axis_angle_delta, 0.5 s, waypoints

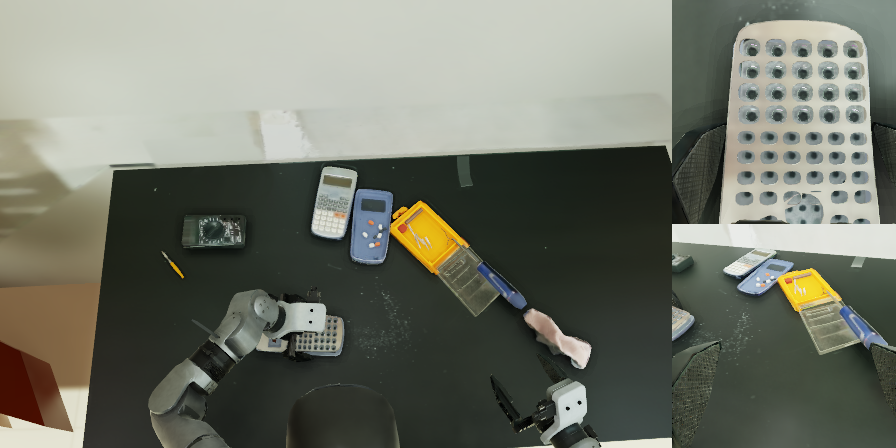R 162 -279 167, 88 38 -27, 37 -92 -9, 82. L 263 42 14, -7 -56 -83, -100 9 1, 82. Camera 12 22 1060, 41 -3 -91, -3 -100 2

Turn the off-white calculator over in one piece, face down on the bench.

right position: 0.0 0.0 0.0
left position: 0.0 0.0 0.0; rotation: -0.42 -0.88 0.22 0.1; gripper: 3.5
